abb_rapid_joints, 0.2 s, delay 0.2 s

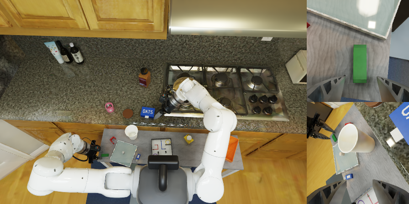R joints 37 -79 -68 -73 124 40 70, 409 30 129, -32 65 -69, 63 -40 -67, 30. L joints -95 -34 142 -109 -36 -21 -44, 208 404 -63, 2 -35 -94, -100 -6 0, 40. Camera -99 27 1172, 51 2 -86, 2 -100 -1
T_ROB_R: MoveAbsJ [37.5,-79.4,-68.3,-73.0,123.8,39.5,70.0], vmax, fine, tool0;
T_ROB_R: g_MoveTo 30.5;
T_ROB_L: MoveAbsJ [-94.6,-34.0,142.2,-109.0,-36.3,-20.8,-44.0], vmax, fine, tool0;
T_ROB_L: g_MoveTo 39.6;

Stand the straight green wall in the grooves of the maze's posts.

T_ROB_R: g_MoveTo 29.7;
T_ROB_L: MoveAbsJ [-94.5,-34.0,142.2,-109.2,-36.3,-20.6,-43.9], vmax, fine, tool0;
T_ROB_L: g_MoveTo 0.0;
